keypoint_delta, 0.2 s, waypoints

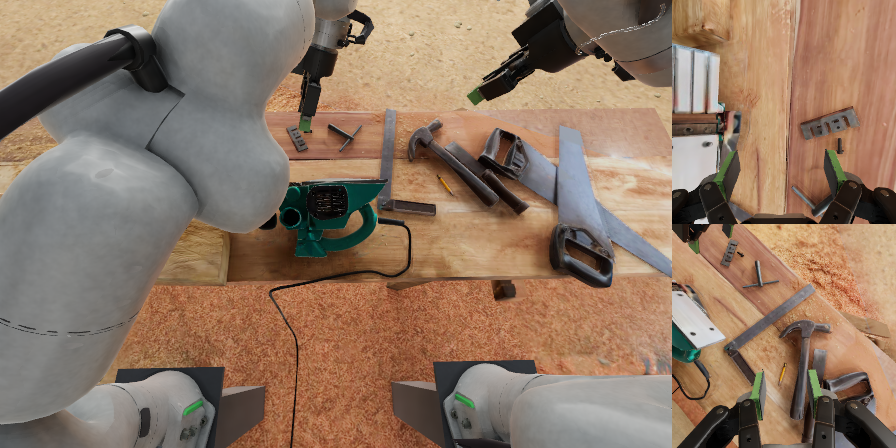R 266 421 449, -33 90 29, 67 0 74, 45. L -63 596 521, -27 86 -43, -8 42 90, 87. Camera 694, 2 91 40, 100 -2 0

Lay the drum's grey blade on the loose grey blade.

R500500499502499505497499498 L468498475559496412548426449
